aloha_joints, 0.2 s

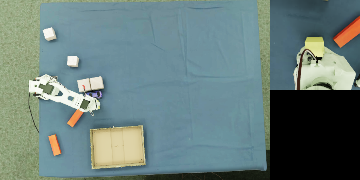R joints 25 6 16 67 37, 189 -82 33, 1 -1 -100, -98 -17 -1, 33. Camera 343 -103 1113, 3 8 -100, 100 -2 2
[0.430, 0.104, 0.276, 1.175, 0.654, 0.29]

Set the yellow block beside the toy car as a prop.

[0.422, 0.110, 0.284, 1.171, 0.650, 0.24]
